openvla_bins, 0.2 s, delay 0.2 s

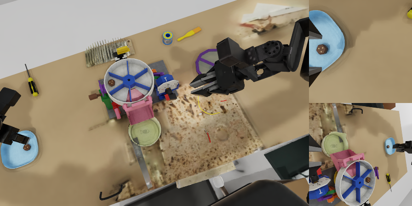R 121 -42 597, -72 29 63, -8 -94 34, 17. L -474 125 738, -1 35 94, 95 28 -10, 46. Camera 822, 0 -36 -93

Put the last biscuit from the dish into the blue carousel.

128 128 128 128 128 128 43 129 126 128 128 129 128 110
